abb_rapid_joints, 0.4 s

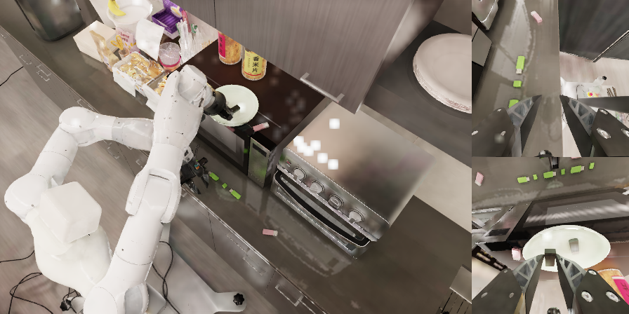R joints 40 -103 -49 -34 25 -47 65, 621 20 345, 53 -8 -84, 12 99 -2, 18. L joints 4 -54 3 -90 -46 42 -48, 440 -12 55, 2 -49 -87, -100 -3 0, 32. Camera 123 -486 1242, 37 35 -86, 69 -72 0
T_ROB_R: MoveAbsJ [40.0,-102.8,-49.4,-33.9,25.4,-46.6,64.8], vmax, fine, tool0;
T_ROB_R: g_MoveTo 18.2;
T_ROB_L: MoveAbsJ [4.5,-53.7,3.2,-90.4,-45.7,42.3,-48.1], vmax, fine, tool0;
T_ROB_L: g_MoveTo 32.2;

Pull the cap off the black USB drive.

T_ROB_R: MoveAbsJ [40.1,-102.3,-47.3,-33.6,24.8,-46.7,65.7], vmax, fine, tool0;
T_ROB_R: g_MoveTo 0.0;
T_ROB_L: g_MoveTo 33.0;
